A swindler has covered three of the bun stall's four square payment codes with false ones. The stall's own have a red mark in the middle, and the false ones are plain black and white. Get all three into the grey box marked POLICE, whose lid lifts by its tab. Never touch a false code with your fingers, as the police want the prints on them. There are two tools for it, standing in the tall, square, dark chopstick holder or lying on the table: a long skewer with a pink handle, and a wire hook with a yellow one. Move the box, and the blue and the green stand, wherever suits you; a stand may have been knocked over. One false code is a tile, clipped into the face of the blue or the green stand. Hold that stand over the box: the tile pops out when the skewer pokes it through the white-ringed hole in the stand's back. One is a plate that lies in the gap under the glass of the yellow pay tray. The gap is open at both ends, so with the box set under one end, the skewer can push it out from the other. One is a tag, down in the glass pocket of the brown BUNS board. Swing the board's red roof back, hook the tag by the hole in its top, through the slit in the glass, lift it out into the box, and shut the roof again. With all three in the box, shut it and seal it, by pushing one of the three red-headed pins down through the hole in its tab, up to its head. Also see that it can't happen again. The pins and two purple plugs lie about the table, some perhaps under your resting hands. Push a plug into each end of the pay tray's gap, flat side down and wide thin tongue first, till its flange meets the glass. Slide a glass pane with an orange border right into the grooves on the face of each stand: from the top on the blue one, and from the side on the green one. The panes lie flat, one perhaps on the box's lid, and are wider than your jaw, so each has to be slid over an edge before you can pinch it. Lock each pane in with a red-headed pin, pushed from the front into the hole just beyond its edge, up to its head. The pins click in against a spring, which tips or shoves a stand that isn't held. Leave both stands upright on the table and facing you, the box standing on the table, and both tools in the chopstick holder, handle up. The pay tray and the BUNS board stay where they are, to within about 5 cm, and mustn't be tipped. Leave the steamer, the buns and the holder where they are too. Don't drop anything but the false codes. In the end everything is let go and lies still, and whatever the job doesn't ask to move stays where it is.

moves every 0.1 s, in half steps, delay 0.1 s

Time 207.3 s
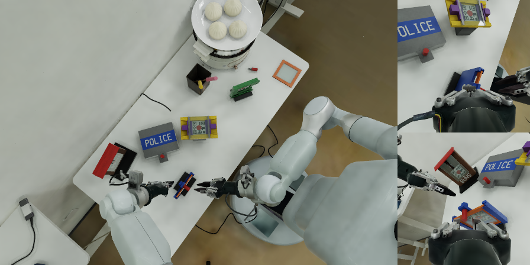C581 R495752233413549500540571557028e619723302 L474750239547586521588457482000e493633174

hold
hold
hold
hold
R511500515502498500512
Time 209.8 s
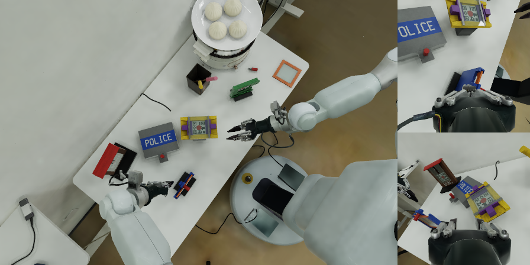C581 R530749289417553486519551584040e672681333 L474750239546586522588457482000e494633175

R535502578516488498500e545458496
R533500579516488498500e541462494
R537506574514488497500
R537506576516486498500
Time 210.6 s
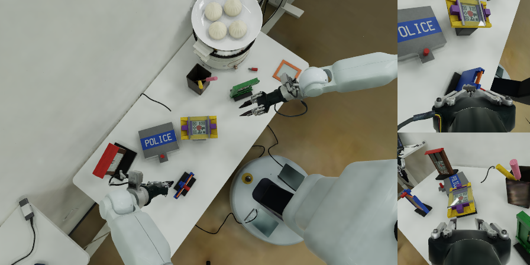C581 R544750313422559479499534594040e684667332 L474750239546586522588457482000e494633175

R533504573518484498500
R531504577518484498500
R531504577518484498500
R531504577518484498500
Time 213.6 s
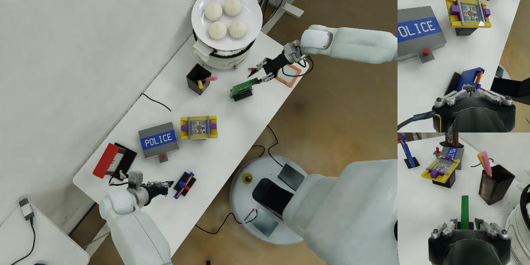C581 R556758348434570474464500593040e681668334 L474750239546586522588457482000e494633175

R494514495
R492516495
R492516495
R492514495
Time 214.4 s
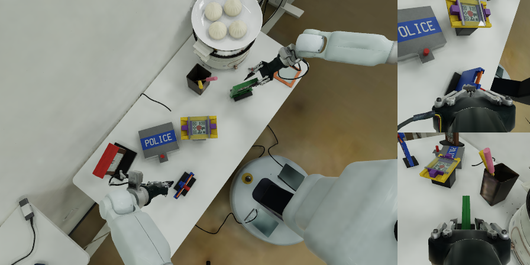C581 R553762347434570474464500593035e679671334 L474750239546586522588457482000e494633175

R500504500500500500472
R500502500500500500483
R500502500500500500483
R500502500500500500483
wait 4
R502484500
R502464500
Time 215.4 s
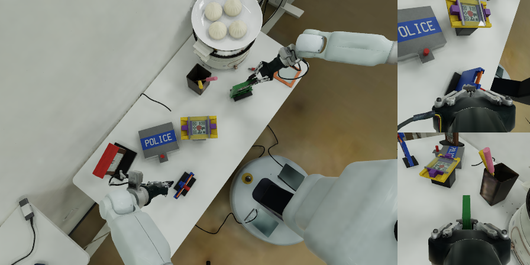C581 R554762347434570474464500593018e679670334 L474750239546586522588457482000e494633175

R499444494500498500490
R493432491502494502490
R489450467502486504490
R489476449502478502490
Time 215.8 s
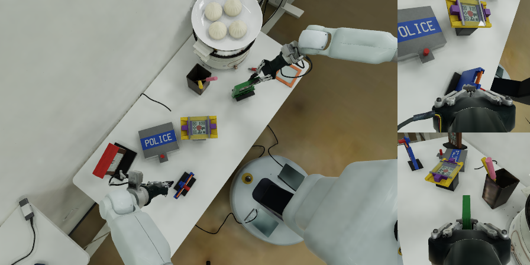C581 R554755344435571472461501592018e680668334 L474750239546586522588457482000e494633175

R488492433500474502490
R483496426500472504490
R485498422500470502490
R485498424500472502490
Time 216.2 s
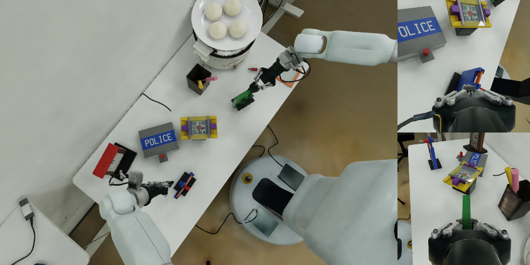C581 R553755332442571461445501583018e678670335 L474750239546586522588457482000e494633175

R483496426500472504490
R485498424498470502490
R487498430498474502490e472530503
R485496442500478502490e476528500
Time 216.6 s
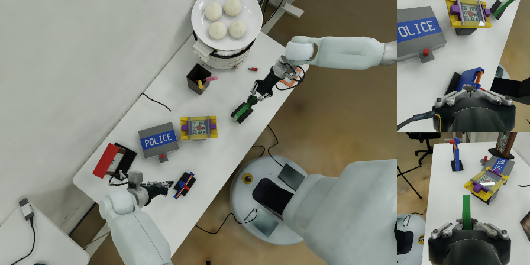C581 R552756317451571450429501571018e673674336 L474750239546586522588457482000e494633175

R489496451500482502490
R491492469500490504490
R492492477500492504490
R494496477500492502490
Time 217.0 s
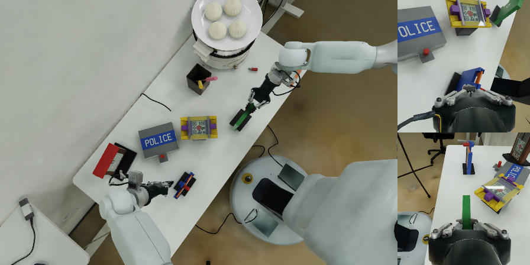C581 R551756309456571445422500563018e669677336 L474750239546586522588457482000e494633175

R495496473498490500490
R494494477500492502490
R491494485500494502490
R496494484500492502490
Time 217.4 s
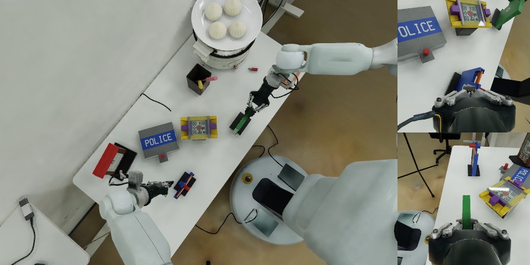C581 R550757305459570442419501559018e667679336 L474750239546586522588457482000e494633175

R494494483500492502490
R495494485500494502490
R495494491
R496494498
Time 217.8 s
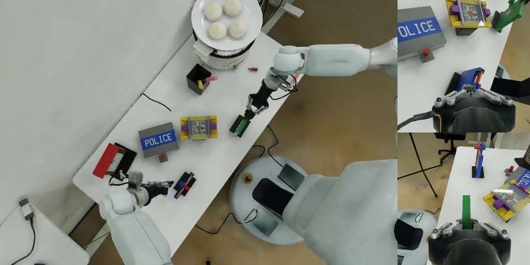C581 R550757303461570440417501555018e665680336 L474750239546586522588457482000e494633175

R496492500
R498492500
R498494500
R498494500
R498494500
R498496500
hold
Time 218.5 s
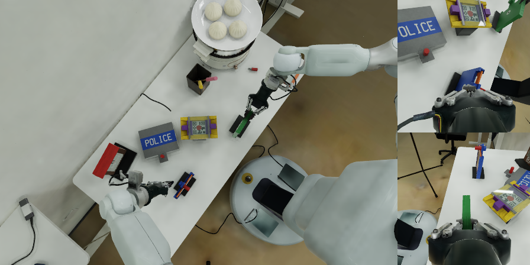C581 R550757302461570440416500555018e665680337 L474750239546586522588457482000e494633175

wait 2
R498506500
R498516498
R498524498
R500530496500500498490
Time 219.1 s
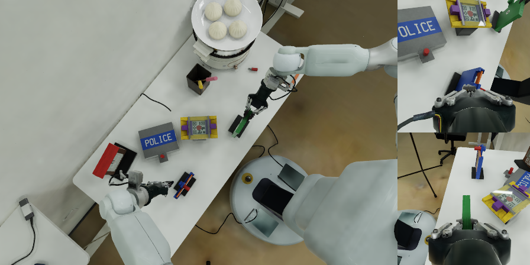C581 R549758302460570440416499555018e665680336 L474750239546586522588457482000e494633175

R502528496
R502522496
R502516498500500498525
R502510498500500498525
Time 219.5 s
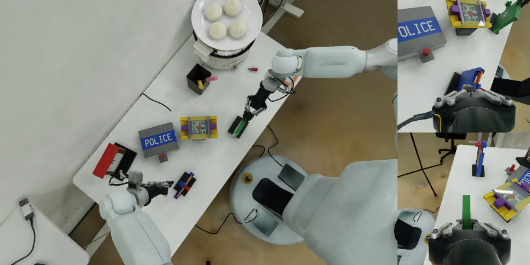C581 R549761302461570441416499555020e664681336 L474750239546586522588457482000e494633175

R502508498500500498521
R502508500500500498507
R502508500
R502508500
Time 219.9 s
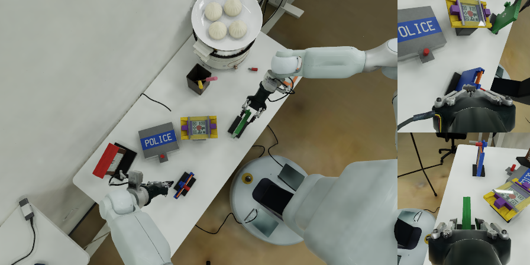C581 R549761302461570440416500554042e664682336 L474750239546586522588457482000e494633175

R502504500
hold
R507492509
R511482515
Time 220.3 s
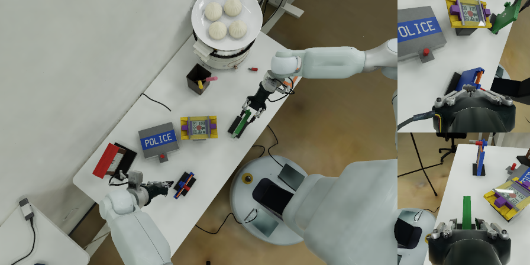C581 R549762302462571440416500554042e664681336 L474750239546586522588457482000e494633175

R515470528
R515462532
R517458536
R517458534
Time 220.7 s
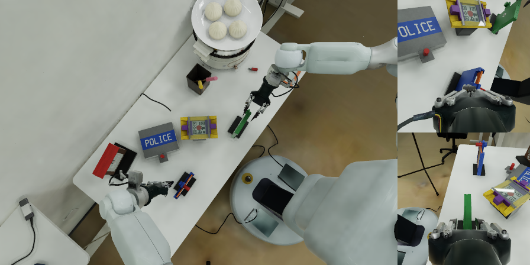C581 R553757307462571440416501554042e666678337 L474750239546586522588457482000e494633175

R510472521
R501488508
R500494500
R498494500
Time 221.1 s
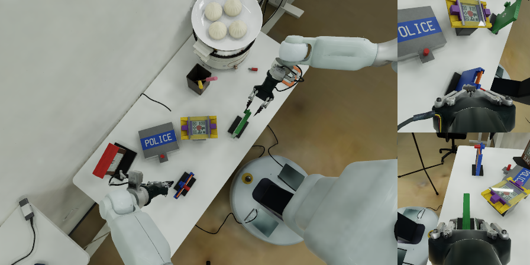C581 R555753310462571441416500555042e669676337 L474750239546586522588457482000e494633175

R498496500
R498496500
R498496500
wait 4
R509500515502502498460
R517500530505504494460
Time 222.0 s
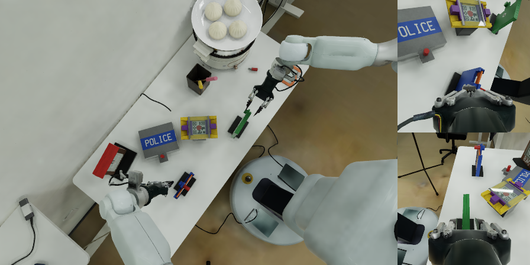C581 R555753310462571441416500555036e669676337 L474750239546586522588457482000e494633175

R527504549509506489470
R532508561511508485490
R534512566511508485500
R534518564511508485500
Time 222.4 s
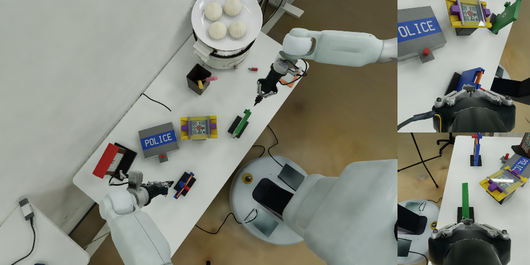C581 R560753319465577446418503558000e670673337 L474750239546586522588457482000e494633175

R534522562511508485500
R534522560511508487500
R536524560511508487500
R539524558511508485500
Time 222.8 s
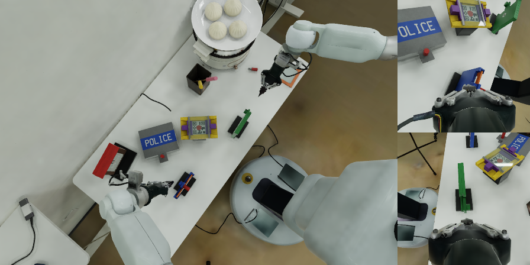C581 R567757331470584455422506562000e671671337 L474750239546586522588457482000e494633175

R537526558511508485500
R535526558511506487500
R537528558513506487500
R537528558513506487500
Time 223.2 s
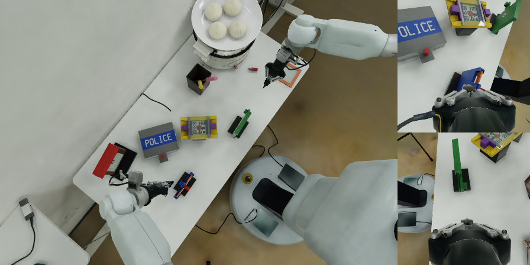C581 R574762343477590463425508566000e671670337 L474750239546586522588457482000e494633175

R537528556511506487500
R537528556513508487500
R535528554513508487500
R535530552513506487500
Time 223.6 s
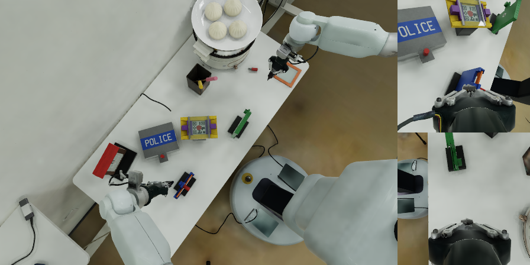C581 R581767354483595473429507570000e671670337 L474750239546586522588457482000e494633175

R535530554513506487500
R533532551511504487500
R533532551513506489500
R533532551513506489500
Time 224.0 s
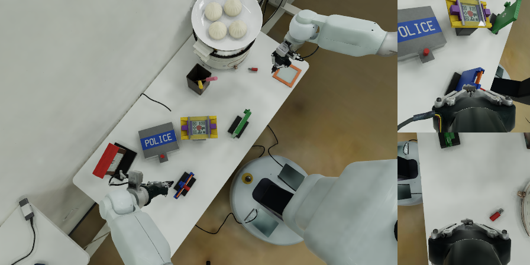C581 R588772365491598483432506573000e670670338 L474750239546586522588457482000e494633175

R537534550513504487500
R537536550513504487500
R534534547513506489500
R535534550513506489500
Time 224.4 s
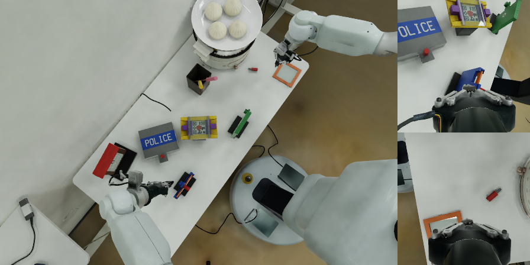C581 R595778376498600493435504576000e668671338 L474750239546586522588457482000e494633175

R534536543511504489500
R529534535509504491500
R524528526509502493500
R517518514505502494500
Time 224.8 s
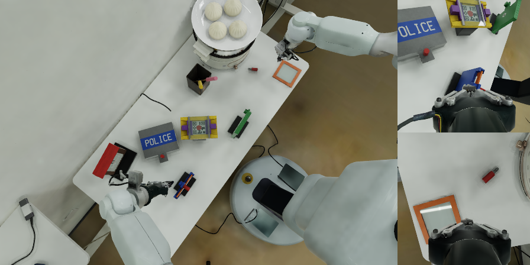C581 R600783385503600501437501578000e666673338 L474750239546586522588457482000e494633175

R515518509503502494500
R515518513505502494500
R515518513504502496500
R513516509502500496500
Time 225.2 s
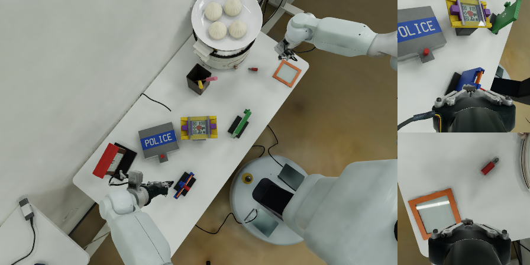C581 R602786388506600504438500578000e665674338 L474750239546586522588457482000e494633175

R513516509502500496500e492498503
R509514507502500496500
R509510511502502496500
R507510511504502496500
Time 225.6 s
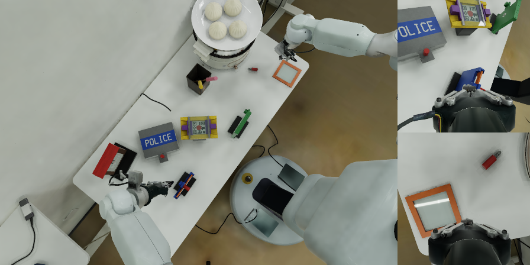C581 R604788390508600506438500579000e664674339 L474750239546586522588457482000e494633175

R505508507
R504506500
R502504498
R502504498
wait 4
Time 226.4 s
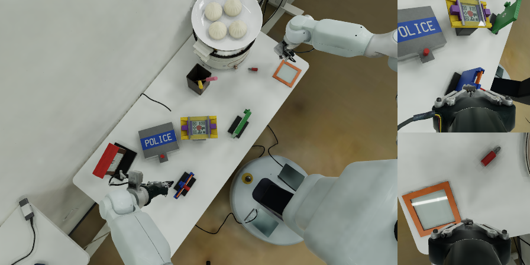C581 R605789391509599507439500579000e663674339 L474750239546586522588457482000e494633175

hold
R502506500
R502510500
R504514498
R502516498
R502512498
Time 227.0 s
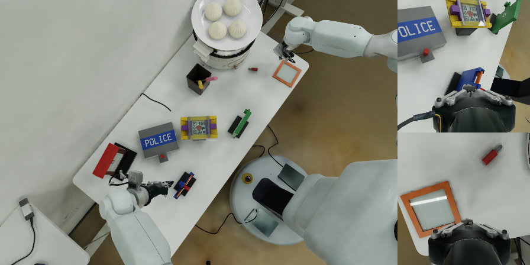C581 R605791391509599508439499579000e663675339 L474750239546586522588457482000e494633175

R500512498
R500514500
R500512498
R500512498
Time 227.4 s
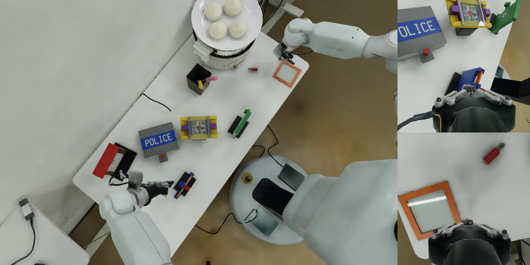C581 R605794391509599508439499579000e662676339 L474750239546586522588457482000e494633175

R500514500
R502514498
R500500500
R500500500
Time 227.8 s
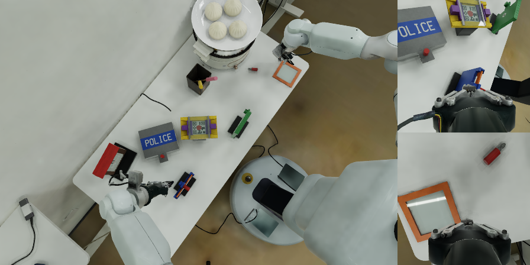C581 R605794391509599508439500579000e662676338 L474750239546586522588457482000e494633175

hold
R500496500
R500494500
R500496500
R502496502
